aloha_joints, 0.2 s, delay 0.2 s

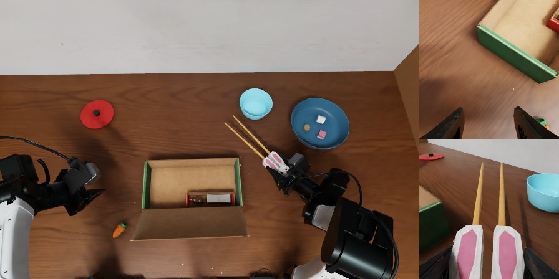R joints -25 105 26 48 -64 -28, 356 -253 81, 73 64 -23, 66 -75 0, 53. L joints 24 79 59 -61 40 75, 273 261 161, 38 -52 -76, -80 -59 1, 39. Camera 78 -32 896, 41 -2 -91, -2 -100 1
[0.425, 1.382, 1.028, -1.070, 0.704, 1.311, 0.42, -0.429, 1.837, 0.457, 0.840, -1.116, -0.485, 0.58]

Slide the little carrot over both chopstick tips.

[0.425, 1.382, 1.028, -1.070, 0.704, 1.311, 0.43, -0.402, 1.478, 0.545, 0.320, -0.892, -0.406, 0.57]
